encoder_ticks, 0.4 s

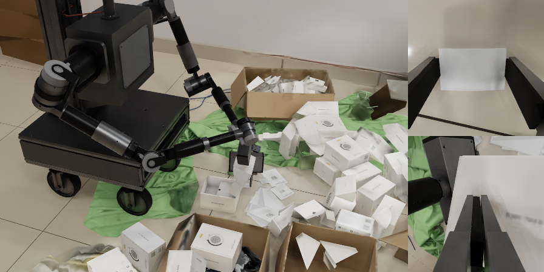R joints 149 -98 -131 -47 58 83 30, 529 74 255, -4 51 -86, 8 -86 -51, 0. L joints -112 -90 144 -63 -20 72 27, 502 175 13, 3 -7 -100, -96 -28 -1, 44. Camera 874 -1413 1387, -28 78 -56, 94 34 0
3744,938,554,1517,2707,2994,2392,0,777,1026,3689,1335,1823,2871,2351,44

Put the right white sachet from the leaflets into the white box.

3744,938,554,1517,2707,2994,2392,0,805,1078,3695,1136,1825,3002,2294,40
